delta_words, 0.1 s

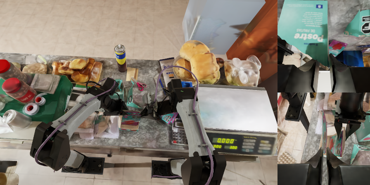R 21 670 206, -93 36 -10, -9 3 100, 6. L -59 788 259, 34 94 -2, 8 0 100, 19. Camera 894, 1 90 43, 100 -1 0

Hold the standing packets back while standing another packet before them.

R left 14 down 3 away 7 ccw 4 close 6 L right 0 close 1
